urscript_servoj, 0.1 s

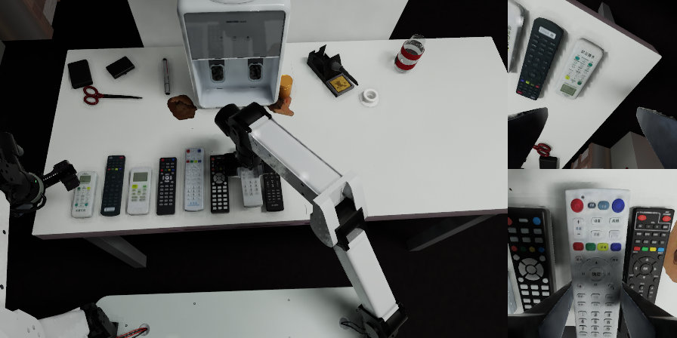R joints 36 138 123 -77 0 33, 367 -26 49, -2 -2 -100, 8 -100 1, 48. L joints 23 80 67 -59 0 -9, 282 414 152, 27 10 -96, -49 87 -5, 87. Camera -3 -4 893, 41 -4 -91, -3 -100 3
servoj([0.6262, 2.4143, 2.1548, -1.3431, -0.0007, 0.5694]) # right
rq_move(115) # right
servoj([0.4086, 1.3876, 1.1670, -1.0221, -0.0062, -0.1535]) # left
rq_move(1) # left

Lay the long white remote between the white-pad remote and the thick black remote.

servoj([0.6444, 2.4422, 2.1464, -1.3088, -0.0024, 0.6388]) # right
rq_move(241) # right
